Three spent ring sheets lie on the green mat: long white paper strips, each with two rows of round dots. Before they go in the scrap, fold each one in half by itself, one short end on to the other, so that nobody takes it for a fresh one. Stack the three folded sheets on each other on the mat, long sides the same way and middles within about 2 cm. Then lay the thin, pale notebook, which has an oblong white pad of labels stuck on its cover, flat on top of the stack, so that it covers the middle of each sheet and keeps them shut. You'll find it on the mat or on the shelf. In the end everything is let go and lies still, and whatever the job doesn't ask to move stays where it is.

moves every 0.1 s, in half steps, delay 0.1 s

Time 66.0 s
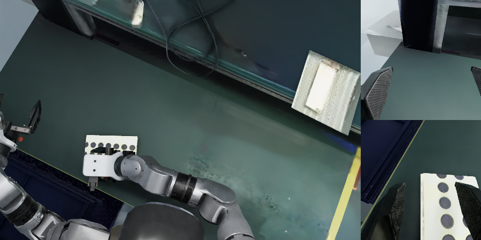C577 R444733278422561516507484598054e521700253 L413696310517526595598497483082e430706238

R509462501499500504500
R509462501
R509468501
R504480501
R505490502
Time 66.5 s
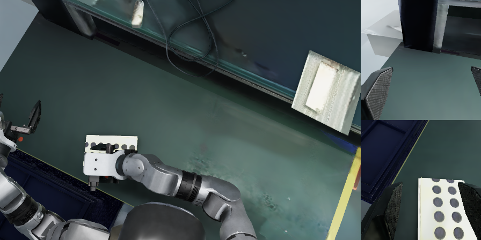C577 R446726277421560515507484598057e523699255 L413696310517526595598497483082e430706238

R503496503
R501496502
R501496504
R501496504
hold
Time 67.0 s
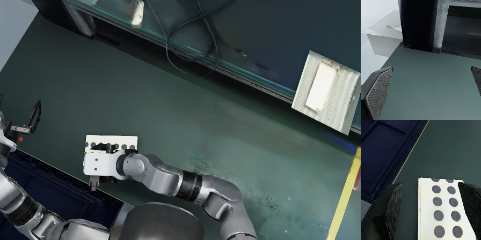C577 R446725278421560515507484599057e523699255 L413696310517526595598497483082e430706238

hold
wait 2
R501496504499502503500e504502499
R505484515498510507500e509500501
R513466531497520514500e516500503
R524446549495530521500e523498504
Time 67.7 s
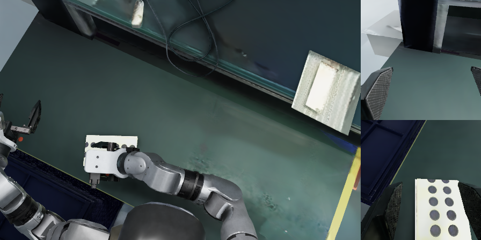C577 R447724279420558518511485598057e524699255 L413696310517526595598497483082e430706238

R535426562494538525500e527498505
R549412570493544528500e532496506
R563402573496548529500e536494504
R578398570498550530500e540492505
R591392563504548528500e544490503
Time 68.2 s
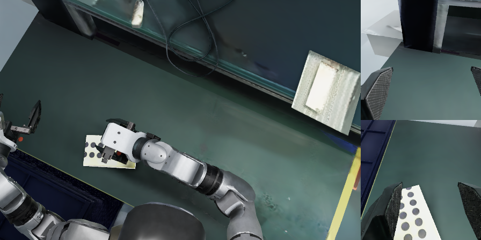C577 R457707294420544542543493590057e531698256 L413696310517526595598497483082e430706238

R599392551507546525500e546488503
R605396537512542521500e543488501
R606400523516538515500e542486500
R602408512519534510500e540486498
R595422504521532505500e535486498
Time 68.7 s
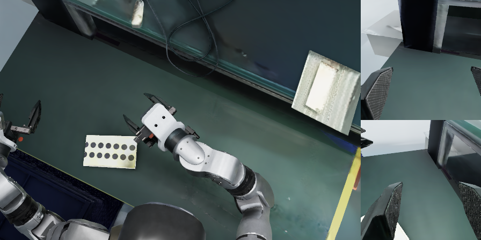C577 R479685304433527569571495570057e540695256 L413696310517526595598497483082e430706238

R584432497522528503500e530488495
R572444493520522501500e526490495
R556460495515518499500e520492497
R537478495510512498500e514494497
R517492500504506499500e508496499
